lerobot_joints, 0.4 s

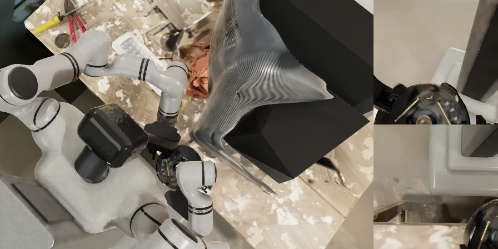R joints 5 119 -124 -125 -162 -117 42, 153 -166 62, 1 0 -100, -5 100 0, 3. L joints -54 -120 125 65 104 90 -81, 124 -27 66, -52 -24 -82, -41 91 0, 18. Camera 75 -197 1345, 14 14 -98, 69 -72 0
{"right_j1.pos": 4.9, "right_j2.pos": 119.1, "right_j3.pos": -123.8, "right_j4.pos": -124.8, "right_j5.pos": -162.1, "right_j6.pos": -116.9, "right_j7.pos": 42.5, "right_grip.pos": 5, "left_j1.pos": -54.0, "left_j2.pos": -120.2, "left_j3.pos": 124.9, "left_j4.pos": 64.9, "left_j5.pos": 104.4, "left_j6.pos": 89.6, "left_j7.pos": -80.5, "left_grip.pos": 29}

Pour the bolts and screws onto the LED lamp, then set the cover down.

{"right_j1.pos": 4.9, "right_j2.pos": 119.1, "right_j3.pos": -123.8, "right_j4.pos": -124.8, "right_j5.pos": -162.1, "right_j6.pos": -116.9, "right_j7.pos": 42.5, "right_grip.pos": 0, "left_j1.pos": -54.8, "left_j2.pos": -119.4, "left_j3.pos": 130.2, "left_j4.pos": 64.0, "left_j5.pos": 100.7, "left_j6.pos": 84.6, "left_j7.pos": -81.3, "left_grip.pos": 27}
